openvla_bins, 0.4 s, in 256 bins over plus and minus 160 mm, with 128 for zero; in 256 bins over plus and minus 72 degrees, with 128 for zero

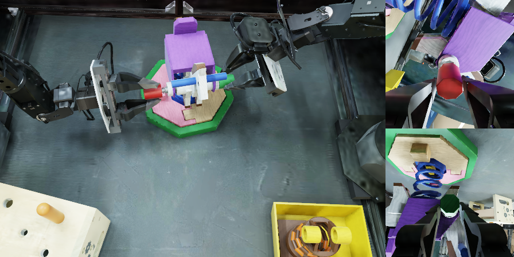R 69 -101 674, -76 37 53, 22 92 -33, 26. L -75 -70 649, 99 -16 5, -10 -82 -57, 26. Camera 699, 5 -44 -90

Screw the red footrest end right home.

128 128 128 128 128 128 0 128 128 128 128 128 128 0
